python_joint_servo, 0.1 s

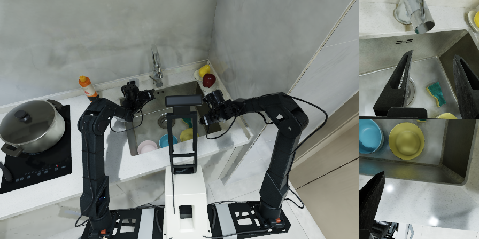R joints 40 87 -64 12 -24 6, 361 -146 327, 45 16 -88, 33 -94 0, 100. L joints -21 107 -68 -45 2 -16, 550 152 334, 86 -34 -38, -17 -89 42, 41. Camera -157 27 1131, 54 -3 -84, -6 -100 0
right.servo_j([0.704, 1.517, -1.116, 0.212, -0.426, 0.103])
right.gripper.move(0.100)
left.servo_j([-0.365, 1.863, -1.195, -0.786, 0.027, -0.271])
left.gripper.move(0.041)

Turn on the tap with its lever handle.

right.servo_j([0.715, 1.498, -1.108, 0.231, -0.432, 0.112])
right.gripper.move(0.101)
left.servo_j([-0.344, 1.985, -1.347, -0.895, 0.077, -0.365])
left.gripper.move(0.042)
